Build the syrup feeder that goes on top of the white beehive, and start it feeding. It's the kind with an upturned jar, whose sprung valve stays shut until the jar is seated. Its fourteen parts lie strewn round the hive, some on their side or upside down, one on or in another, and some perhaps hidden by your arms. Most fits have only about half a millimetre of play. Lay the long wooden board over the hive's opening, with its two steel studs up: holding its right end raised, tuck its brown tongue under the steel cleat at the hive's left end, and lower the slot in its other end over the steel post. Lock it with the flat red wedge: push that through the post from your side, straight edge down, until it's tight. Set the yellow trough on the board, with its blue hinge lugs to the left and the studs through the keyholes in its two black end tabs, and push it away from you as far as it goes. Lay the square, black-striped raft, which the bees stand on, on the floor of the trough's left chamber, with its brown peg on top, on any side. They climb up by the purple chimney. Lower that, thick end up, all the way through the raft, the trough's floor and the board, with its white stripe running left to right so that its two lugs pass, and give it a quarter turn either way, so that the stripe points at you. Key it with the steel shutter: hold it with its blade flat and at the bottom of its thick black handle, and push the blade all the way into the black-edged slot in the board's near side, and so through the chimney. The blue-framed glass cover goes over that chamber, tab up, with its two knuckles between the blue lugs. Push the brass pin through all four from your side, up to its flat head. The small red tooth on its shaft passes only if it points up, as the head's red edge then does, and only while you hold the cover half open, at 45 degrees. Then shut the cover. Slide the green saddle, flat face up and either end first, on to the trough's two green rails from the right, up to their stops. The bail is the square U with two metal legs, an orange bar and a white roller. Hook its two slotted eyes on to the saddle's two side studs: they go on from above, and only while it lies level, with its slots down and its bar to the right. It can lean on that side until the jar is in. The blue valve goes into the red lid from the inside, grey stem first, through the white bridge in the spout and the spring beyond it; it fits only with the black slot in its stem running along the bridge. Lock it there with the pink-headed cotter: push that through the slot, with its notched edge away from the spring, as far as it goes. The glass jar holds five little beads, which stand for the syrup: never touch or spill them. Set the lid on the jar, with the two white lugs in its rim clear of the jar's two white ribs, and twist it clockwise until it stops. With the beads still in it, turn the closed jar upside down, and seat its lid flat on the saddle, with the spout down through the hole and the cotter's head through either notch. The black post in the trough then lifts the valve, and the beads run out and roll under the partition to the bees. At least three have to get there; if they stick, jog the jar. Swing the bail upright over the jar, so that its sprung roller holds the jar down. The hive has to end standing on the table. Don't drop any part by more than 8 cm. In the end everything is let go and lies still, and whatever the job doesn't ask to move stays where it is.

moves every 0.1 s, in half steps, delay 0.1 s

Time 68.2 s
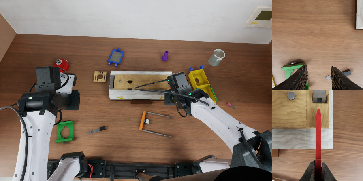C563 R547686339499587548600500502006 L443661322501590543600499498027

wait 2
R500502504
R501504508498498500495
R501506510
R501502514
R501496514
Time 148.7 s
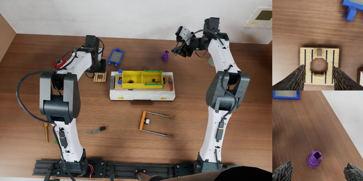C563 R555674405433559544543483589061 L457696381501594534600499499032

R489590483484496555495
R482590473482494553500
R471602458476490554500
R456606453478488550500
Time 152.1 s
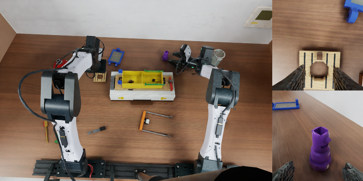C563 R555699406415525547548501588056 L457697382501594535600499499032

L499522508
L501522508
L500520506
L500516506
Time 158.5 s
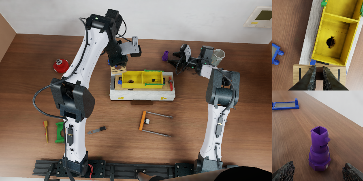C563 R555699406415525547549500587056 L494660364531595507519501402007

L561540484494526494494
L555540486494522494494
L545540489494518496494
L528540494492512499494
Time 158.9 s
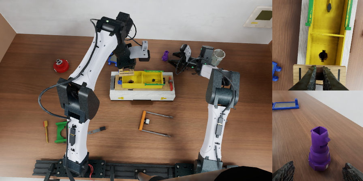C563 R555699406415525547549500587056 L502660362534594504507502400007

L518548497490508499494
L510556499490506499494
L508560497488506499494
L505564490486506501494
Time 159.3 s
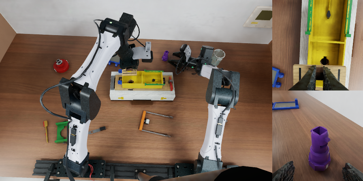C563 R555699406415525547549500587056 L505662362535594505504504400007

L507558489488504501494
L507558489486504501494
L507550487488504501494
L505544490490504501494
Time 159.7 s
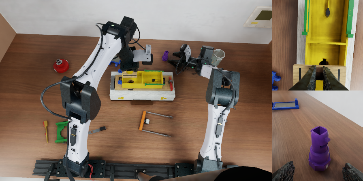C563 R555699406415525547549500587056 L506665362535594504503503400007

L503542488488504501494
L503536488488504501494
L503534490490504501494
L503534490490502499494
L503534490490502499494
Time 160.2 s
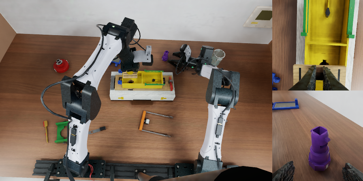C563 R555699406415525547549500587056 L506667362535594503502502400007

L501528490490502501494
L502518496494502500494
L502516498
L500514498
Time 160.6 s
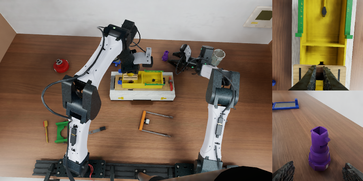C563 R555699406415525547549500587056 L506669361535594500501500400007

L500508498
L500504500
hold
hold
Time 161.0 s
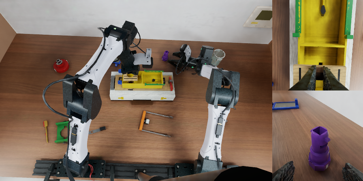C563 R555699406415525547549500587056 L506671361535594499501498400007

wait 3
L500504498
L500510498
L502514496
L502510496500500502494
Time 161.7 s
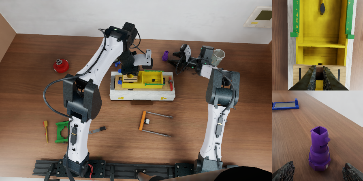C563 R555699406415525547549500587056 L506673360534594498501497400007

hold
L500496500
L498496502
L498496502
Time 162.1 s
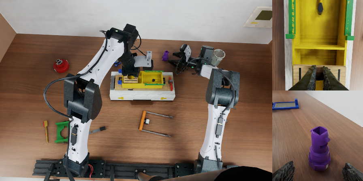C563 R555699406415525547549500587056 L507674360534594497500497400007

L498496502
L498496502
L498496502
L498496500
L498496500
L498494500
L500492500
L500492500
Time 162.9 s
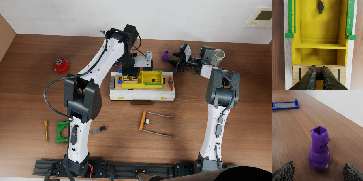C563 R555699406415525547549500587056 L506675360534594497500497400007

L500492500
L500490502
L498490502
L498490502
L498490502
L498490502
L498490502
L498490502
L500490504
L500490504
L500490506
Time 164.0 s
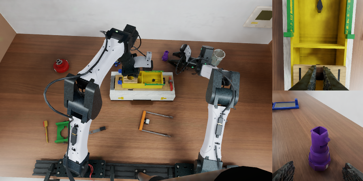C563 R555699406415525547549500587056 L506675360533594497500496400007

L500492504
L500494504
hold
hold
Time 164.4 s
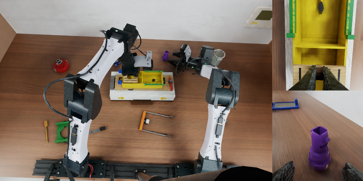C563 R555699406415525547549500587056 L506674360534594498500497400007

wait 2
L500502500
L500504500502500498494
L500506500
L498510498
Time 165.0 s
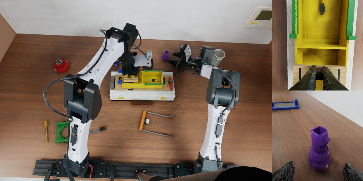C563 R555699406415525547549500587056 L507673360534594498500498400007

L497520492
L497526490494500502494
L497530488492500503494
L497530488492500503494
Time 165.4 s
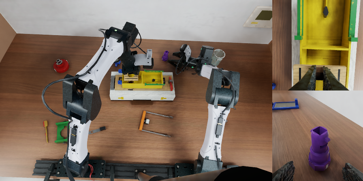C563 R555699406415525547549500587056 L507672361535594501500501400007

L497530490492500503494
L495530490492500503494
L495532490492500503494
L497534488492500503494
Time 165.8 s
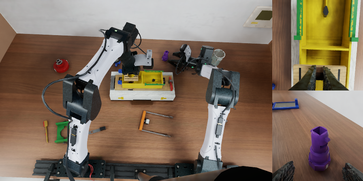C563 R555699406415525547549500587056 L507672362535594501500501400007

L497532488492500503494
L497528488492500503494
L497524488494500502494
L495524490494500500494
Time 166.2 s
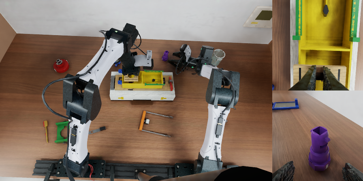C563 R555699406415525547549500587056 L507674362535594501500501400007

L495524488492500503494
L497518490494500500494
L497518492494500500494
L497518492494500502494
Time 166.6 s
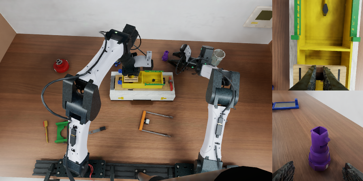C563 R555699406415525547549500587056 L507674361535594501500501400007

L499518492492500503494
L500516494494500502494
L500516496
L500516496
L498516496
L498516496
L500514496
L500514496
L500514496
L500514498
L500514496
L500514498
L498514496
L498516498
L498516498
L500518498
L500520498
L498520498494500500494
L498522498494500502494
L498522498494500502494
L498522498494500502494
L498522498494500502494
L498522498494500502494
L498522498494500502494
L498522498494500502494
L498522498494500502494
L498522498494500502494
L500522500
L498522500
L500522500
L500522500
L498522500
L498516498
L498512498
L500508498496500500494
L500504498
L500500496
L500496496
L500492496496500498494
L500488496
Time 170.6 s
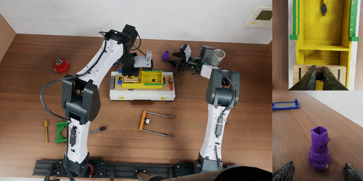C563 R555699406415525547549500587056 L507674360535594500500500400007

L500482504
L503470508506500496494
L505468514508500493494
L507466518510500493494
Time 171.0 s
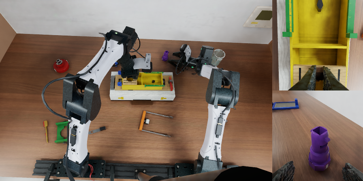C563 R555699406415525547549500587056 L506676358534594495501495400007

L507468518512500493494
L507470520512502493494
L505472518512502493494
L505474516510500493494
L505476516510500495494
L505480514510500495494
L505480516510500495494
L505480514510500495494
L505478514510502495494
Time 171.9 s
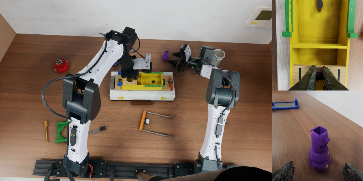C563 R555699406415525547549500587056 L506676358534594494501494400007

L505476514510502495494
L505476516510500495494
L505476516510500495494
L505476514510500495494
L505476514510500495494
L505476514510500495494
L503478512508500495494
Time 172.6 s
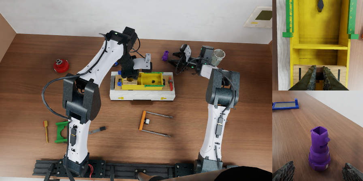C563 R555699406415525547549500587056 L506676358534594495501494400007

L503480510508500497494
L501482508506500498494
L498486504
L498490502
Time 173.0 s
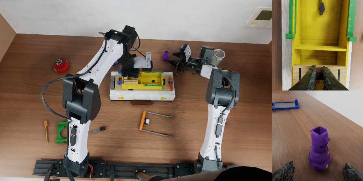C563 R555699406415525547549500587056 L507675359536593497501496400007

L498492500
L498494500
L498494500
L498494500
L498494500
L500498498
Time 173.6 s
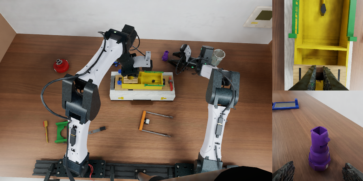C563 R555699406415525547549500587056 L506674360536593498501497400007

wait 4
L502502496500502502494
L502502496
L502502494500504504494
L502500494
L500500494
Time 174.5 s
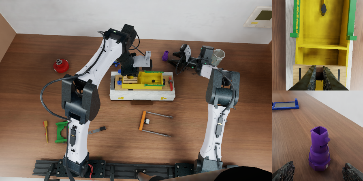C563 R555699406415525547549500587056 L506673360536593498500498400007

L502500494498504502494
L504500494
L504500496
L506500496
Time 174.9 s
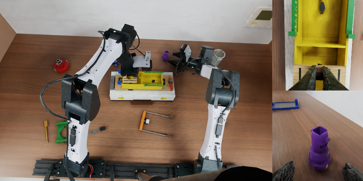C563 R555699406415525547549500587056 L506673359535594498500498400007

L504502496
L504502498
L504504498
L502504500
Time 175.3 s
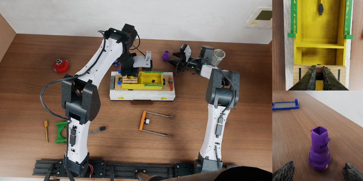C563 R555699406415525547549500587056 L506673359535594498499498400007

L500506500
L500506500
L500506500
L500506500
L500506500
L500506500
L500506500
L500508500
L500510500
L500510500
L500512500
L500514500
L500516500
L500518500
L500520500
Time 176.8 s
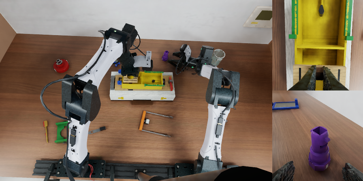C563 R555699406415525547549500587056 L506672359535593498499499400007

L498522498
L498524496
L498524496
L498524494
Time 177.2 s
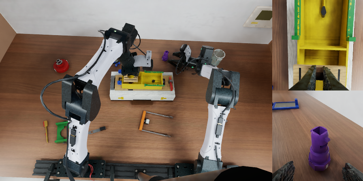C563 R555699406415525547549500587056 L507672360536593500499500400007

L497524492
L497524492
L495524492
L498520494
L498514496
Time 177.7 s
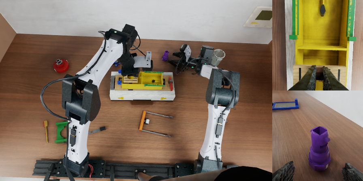C563 R555699406415525547549500587056 L507674360536593499499499400007

L498510498
L500506498
hold
hold
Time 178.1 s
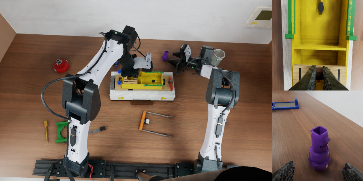C563 R555699406415525547549500587056 L506675359535594497499498400007

hold
L498504502502498500494
L498508502
L496506500
L496502502
L496500502
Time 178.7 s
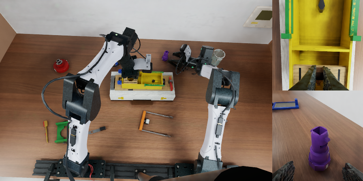C563 R555699406415525547549500587056 L506678359535594497499498400007

L494502502502498498494
L494504504
L494504504
L496502504
